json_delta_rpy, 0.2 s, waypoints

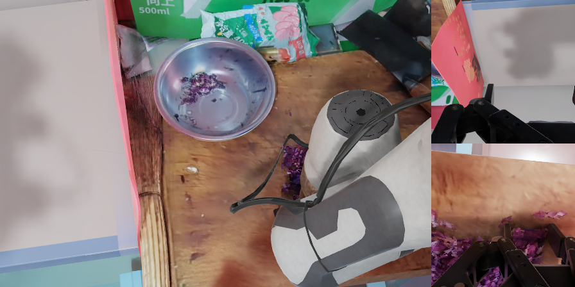R 417 -165 12, 1 1 -100, -13 99 1, 46. L 349 294 403, 46 -2 -89, 2 100 -2, 87. Camera 71 18 969, 47 -5 -88, -10 -99 0

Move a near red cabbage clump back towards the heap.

{"right": {"position": {"x": -6.3, "y": -0.3, "z": 8.9}, "grip": 0.51}}
